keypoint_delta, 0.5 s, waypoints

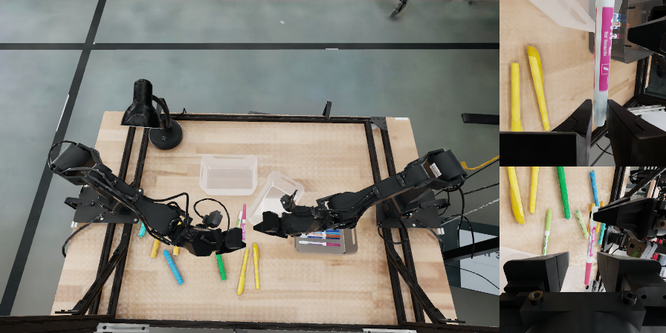R 36 867 216, -83 56 2, -56 -82 -9, 33. L -21 881 171, 79 61 0, 61 -79 -4, 9. Camera 1023, 0 90 43, 100 -1 0

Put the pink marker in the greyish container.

R486501498492493496492482505 L497503499510479502526469500
